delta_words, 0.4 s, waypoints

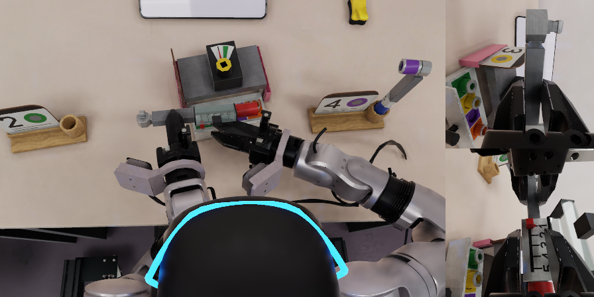R -8 521 194, -93 12 33, 0 -94 34, 19. L -82 522 211, -22 32 92, -1 -95 33, 14. Camera 671, 0 95 30, 100 0 0

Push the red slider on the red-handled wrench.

R left 20 down 5 away 7 tipaway 5 close 1 L right 0 tipaway 0 close 14
